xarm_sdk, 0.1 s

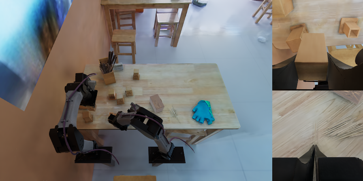R 253 -41 19, 69 -54 -47, -60 -80 4, 0. L 263 252 167, 25 -2 -97, -9 -100 0, 42. Camera -126 -45 990, 52 1 -86, 0 -100 -1
right.set_servo_cartesian([253.2, -40.8, 18.8, 175.5, -61.5, -33.1])
right.set_gripper_position(4)
left.set_servo_cartesian([263.5, 252.0, 167.4, 179.8, -14.3, -4.9])
left.set_gripper_position(415)

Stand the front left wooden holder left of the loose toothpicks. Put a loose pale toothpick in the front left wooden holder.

right.set_servo_cartesian([257.9, -25.4, 60.9, 176.6, -58.0, -31.2])
right.set_gripper_position(0)
left.set_servo_cartesian([263.5, 252.0, 167.4, 179.9, -14.3, -4.8])
left.set_gripper_position(259)
